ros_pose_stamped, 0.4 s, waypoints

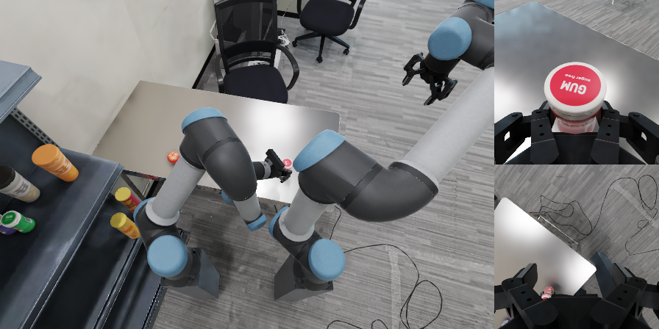R 452 -512 514, 0 0 -100, -88 -47 0, 85. L 418 -163 77, 42 -67 -62, -85 -53 0, 43. Camera -160 -2 1124, 49 1 -87, 2 -100 0
right_pose: {position: {x: 0.4523, y: -0.5124, z: 0.5143}, orientation: {x: 0.858, y: -0.514, z: -0.001, w: 0.000}}
right_gripper: {position: 0.0850}
left_pose: {position: {x: 0.4177, y: -0.1632, z: 0.0767}, orientation: {x: 0.787, y: -0.437, z: 0.381, w: 0.211}}
left_gripper: {position: 0.0430}

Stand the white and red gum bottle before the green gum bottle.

left_pose: {position: {x: 0.4314, y: -0.0252, z: 0.1380}, orientation: {x: 0.815, y: -0.380, z: 0.396, w: 0.185}}
left_gripper: {position: 0.0031}
